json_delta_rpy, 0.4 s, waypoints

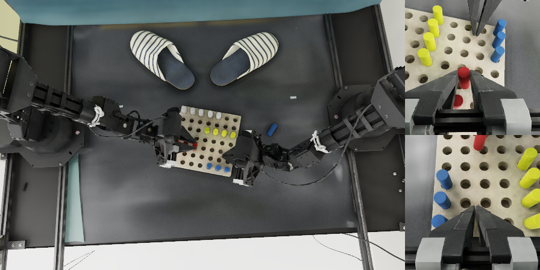R -97 -48 29, 18 72 -66, 97 -25 0, 0. L -65 45 57, -15 -79 -59, -99 10 11, 11. Camera -219 23 875, 22 -1 -98, -5 -100 0

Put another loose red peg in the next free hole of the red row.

{"right": {"position": {"x": -0.8, "y": -0.9, "z": -2.7}, "rotation": {"roll": -0.6, "pitch": -0.2, "yaw": 0.0}}, "left": {"position": {"x": 2.8, "y": -1.7, "z": 3.3}, "rotation": {"roll": -0.9, "pitch": -0.2, "yaw": 0.2}, "grip": 0.00}}
